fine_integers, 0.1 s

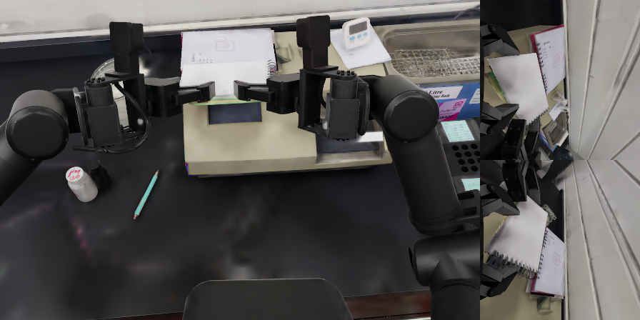R 552 6 279, 63 63 -45, 53 -78 -35, 80. L 547 116 279, 68 -57 -46, -46 -82 34, 79. Camera 5 7 859, 54 3 -84, 2 -100 -3
55155,629,27921,-22248,-4319,-11637,7969,54702,11616,27905,22793,-3535,12001,7856

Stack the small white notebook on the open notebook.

57958,1486,28686,-22195,-4343,-11353,7672,57589,11034,28825,22677,-3602,11764,7628
